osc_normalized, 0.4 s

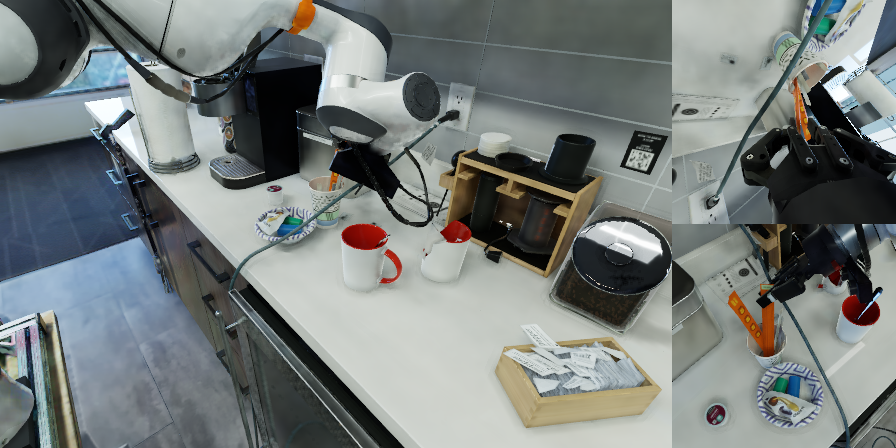R 764 14 188, 28 77 -57, -68 58 45, 29. Camera 249 -593 507, 52 66 -54, 79 -61 0

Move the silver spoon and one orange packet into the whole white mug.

[-0.005, -0.014, 0.012, -0.001, 0.004, -0.006, 0.99]
